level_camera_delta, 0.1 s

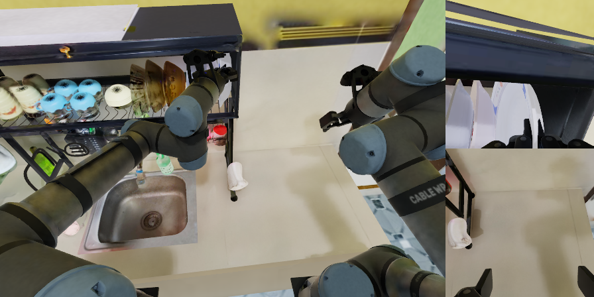R 333 487 521, -2 89 45, 100 -1 7, 88. L -8 367 667, 28 16 95, 95 -21 -24, 7. Camera 1261, -2 74 67, 100 3 0

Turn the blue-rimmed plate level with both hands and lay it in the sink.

R500500500 L502499476501500500494
